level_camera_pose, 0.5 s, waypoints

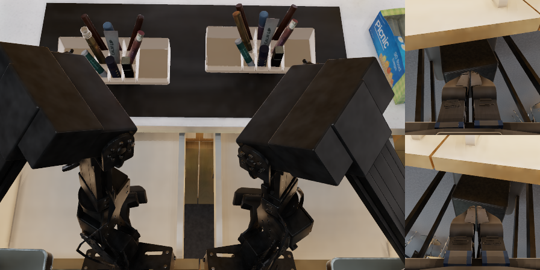R 70 825 51, -22 92 -33, 97 24 1, 1. L -88 824 52, 22 91 -34, 97 -24 -1, 1. Camera 810, 2 92 39, 100 -2 0
R517706263478592467597524501001 L478706263522591466597476499001

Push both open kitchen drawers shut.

R520707261480592465598522500001 L477707262520591465598478500001
